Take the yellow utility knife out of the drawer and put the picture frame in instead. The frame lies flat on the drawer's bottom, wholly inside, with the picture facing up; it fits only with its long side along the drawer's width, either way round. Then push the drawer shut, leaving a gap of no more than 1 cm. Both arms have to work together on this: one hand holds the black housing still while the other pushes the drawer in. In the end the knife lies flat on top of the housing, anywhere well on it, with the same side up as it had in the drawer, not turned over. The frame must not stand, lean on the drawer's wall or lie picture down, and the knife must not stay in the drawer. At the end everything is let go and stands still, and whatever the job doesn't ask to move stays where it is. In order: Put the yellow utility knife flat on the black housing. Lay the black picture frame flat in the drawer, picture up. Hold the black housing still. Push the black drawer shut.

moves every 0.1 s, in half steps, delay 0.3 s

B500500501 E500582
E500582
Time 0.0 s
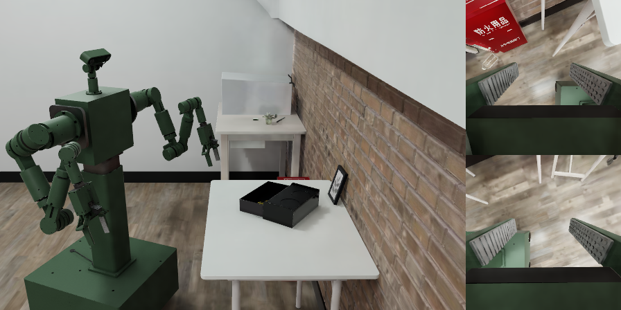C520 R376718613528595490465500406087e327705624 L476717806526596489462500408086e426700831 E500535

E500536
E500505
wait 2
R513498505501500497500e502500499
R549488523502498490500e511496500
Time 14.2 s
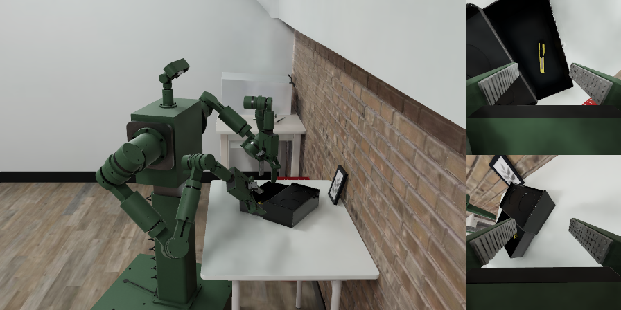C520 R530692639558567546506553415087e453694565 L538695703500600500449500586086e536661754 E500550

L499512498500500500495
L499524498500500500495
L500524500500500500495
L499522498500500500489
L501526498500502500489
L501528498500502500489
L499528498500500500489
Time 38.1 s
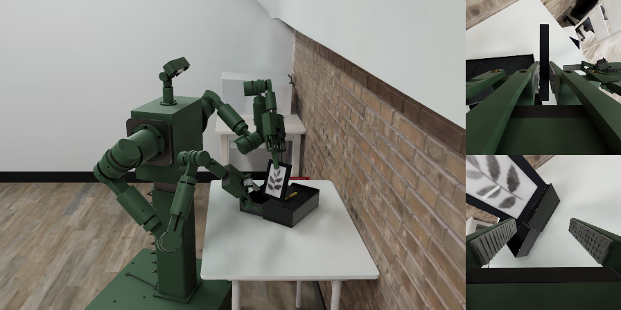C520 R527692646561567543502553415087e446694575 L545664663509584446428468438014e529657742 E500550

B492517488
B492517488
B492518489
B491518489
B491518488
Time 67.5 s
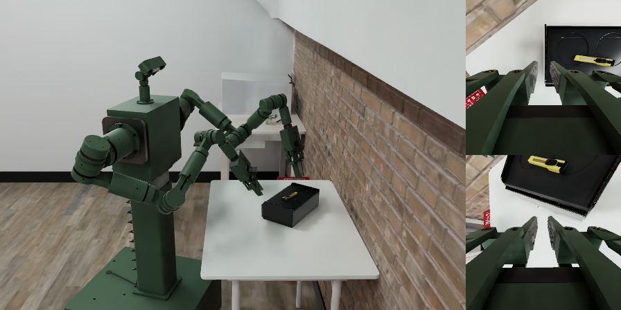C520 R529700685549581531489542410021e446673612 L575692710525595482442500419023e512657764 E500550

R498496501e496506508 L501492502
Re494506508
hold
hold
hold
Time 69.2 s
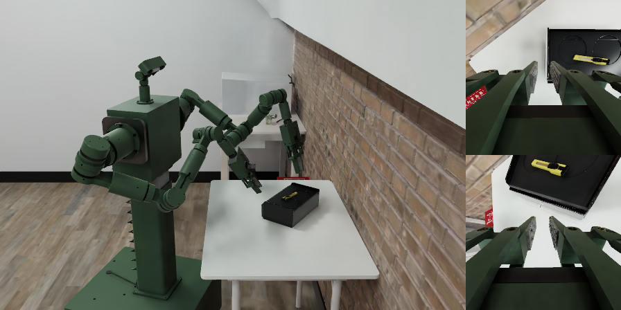C520 R528697685549581532489542410024e446673614 L575687712525595482442500419023e513655765 E500550

done
